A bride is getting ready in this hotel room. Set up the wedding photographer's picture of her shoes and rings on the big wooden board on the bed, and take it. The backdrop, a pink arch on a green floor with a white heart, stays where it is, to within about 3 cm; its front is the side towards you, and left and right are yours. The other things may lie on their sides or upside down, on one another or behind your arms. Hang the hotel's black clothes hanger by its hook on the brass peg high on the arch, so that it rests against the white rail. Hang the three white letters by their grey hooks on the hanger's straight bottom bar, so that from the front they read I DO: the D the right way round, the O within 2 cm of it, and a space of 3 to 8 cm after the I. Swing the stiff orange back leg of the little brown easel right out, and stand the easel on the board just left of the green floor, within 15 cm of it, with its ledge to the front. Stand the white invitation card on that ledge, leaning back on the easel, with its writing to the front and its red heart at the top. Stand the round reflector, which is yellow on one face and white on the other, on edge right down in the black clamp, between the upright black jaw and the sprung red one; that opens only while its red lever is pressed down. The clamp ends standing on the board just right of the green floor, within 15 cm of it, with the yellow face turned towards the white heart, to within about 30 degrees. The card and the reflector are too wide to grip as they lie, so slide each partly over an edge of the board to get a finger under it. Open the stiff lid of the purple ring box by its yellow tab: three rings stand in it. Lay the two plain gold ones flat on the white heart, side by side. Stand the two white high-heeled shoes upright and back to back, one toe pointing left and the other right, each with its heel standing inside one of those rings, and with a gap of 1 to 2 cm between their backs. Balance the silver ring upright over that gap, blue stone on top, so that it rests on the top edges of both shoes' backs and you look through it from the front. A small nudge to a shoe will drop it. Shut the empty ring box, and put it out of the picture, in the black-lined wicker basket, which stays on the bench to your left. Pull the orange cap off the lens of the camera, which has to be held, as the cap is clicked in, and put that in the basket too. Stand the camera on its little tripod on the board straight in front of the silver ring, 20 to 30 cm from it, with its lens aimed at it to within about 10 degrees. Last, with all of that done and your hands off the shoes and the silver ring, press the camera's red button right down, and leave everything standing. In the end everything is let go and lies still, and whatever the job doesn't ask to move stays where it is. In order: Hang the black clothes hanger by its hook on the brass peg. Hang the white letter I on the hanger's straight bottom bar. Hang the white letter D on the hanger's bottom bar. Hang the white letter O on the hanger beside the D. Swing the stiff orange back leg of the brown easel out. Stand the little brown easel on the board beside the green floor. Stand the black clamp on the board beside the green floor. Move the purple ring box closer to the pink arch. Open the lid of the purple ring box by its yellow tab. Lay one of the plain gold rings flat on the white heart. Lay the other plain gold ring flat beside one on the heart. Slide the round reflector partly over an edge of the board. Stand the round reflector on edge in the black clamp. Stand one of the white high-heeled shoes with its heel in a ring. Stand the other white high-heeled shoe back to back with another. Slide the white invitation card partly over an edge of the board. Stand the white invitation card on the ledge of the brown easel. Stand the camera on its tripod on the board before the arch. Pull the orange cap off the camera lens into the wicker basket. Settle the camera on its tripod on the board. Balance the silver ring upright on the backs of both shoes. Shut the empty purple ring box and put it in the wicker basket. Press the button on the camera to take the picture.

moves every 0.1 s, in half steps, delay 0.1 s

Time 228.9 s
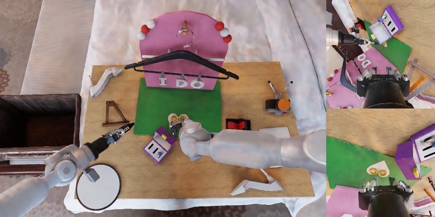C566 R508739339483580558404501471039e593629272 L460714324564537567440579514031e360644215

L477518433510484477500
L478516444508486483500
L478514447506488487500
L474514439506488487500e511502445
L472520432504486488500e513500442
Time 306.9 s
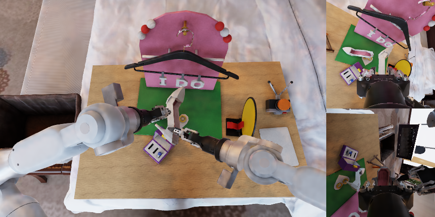C566 R500683308428548550446416504041e631621228 L496669319547577544581443513039e384651270

L503492492
L502500497
L501500496
hold
hold
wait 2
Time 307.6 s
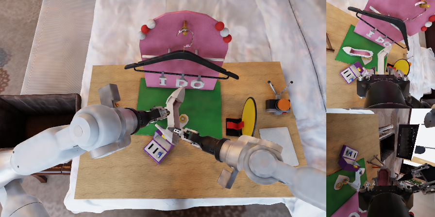C566 R500683308428548550446416504041e631620227 L495667317547576545581442512039e385655270

R511504499493506499490
R521506499486512499490
R532508502480518497490
R534510502475522496490
R536512506475524496490
R537514509474524494490
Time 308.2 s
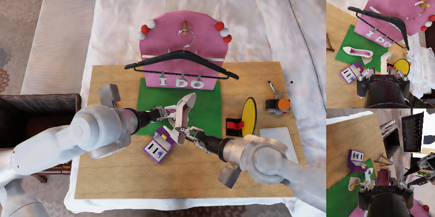C566 R507686308436559550447420527041e631619226 L496667317547576544581442512039e385655270

R536520516474524494490
R534520522474524494490
R533526523472524496490
R530526529472524496490e487502533
R528532532471526495490e482504542
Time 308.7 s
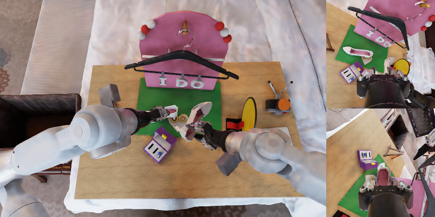C566 R516692312450574545454433558041e629616230 L496667317547576544581442512039e385655270

R522534533472526496490
R521536535472524496490
R520538539471524495490
R516540544471526495490
R514540544471524495490
